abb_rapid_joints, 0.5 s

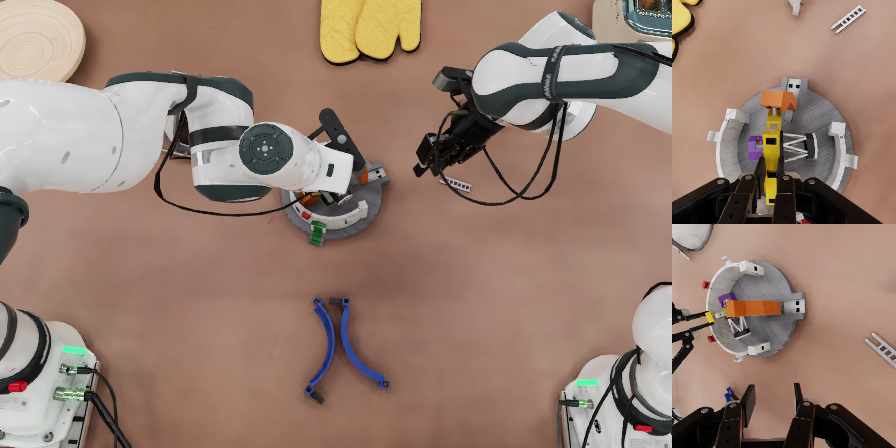R joints -32 7 66 -138 39 139 -20, 361 -165 162, -23 47 -85, 34 -79 -52, 42. L joints -79 19 24 -132 28 168 -27, 357 28 118, 36 -19 -91, -80 -56 -20, 16. Camera -143 -27 1090, 38 3 -92, 6 -100 0
T_ROB_R: MoveAbsJ [-31.9,7.4,65.7,-138.2,39.0,139.3,-20.1], vmax, fine, tool0;
T_ROB_R: g_MoveTo 42.4;
T_ROB_L: MoveAbsJ [-79.2,18.5,23.9,-131.8,27.6,168.3,-26.6], vmax, fine, tool0;
T_ROB_L: g_MoveTo 15.7;

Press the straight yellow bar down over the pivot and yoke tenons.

T_ROB_R: g_MoveTo 42.7;
T_ROB_L: MoveAbsJ [-79.4,18.8,24.0,-131.6,27.8,168.5,-26.7], vmax, fine, tool0;
T_ROB_L: g_MoveTo 0.0;
